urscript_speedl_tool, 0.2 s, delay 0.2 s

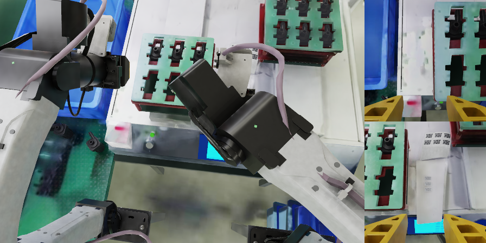R 67 476 221, 13 76 64, 99 -6 -14, 33. L -182 476 294, 8 84 54, 99 -1 -13, 39. Camera 880, -5 94 33, 100 6 0

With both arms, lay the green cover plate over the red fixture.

speedl(in_tool([0.000, 0.000, 0.000, 0.00, 0.00, 0.00]), a=5) # right
rq_move(167) # right
speedl(in_tool([0.001, -0.001, -0.003, 0.04, 0.01, 0.00]), a=5) # left
rq_move(149) # left
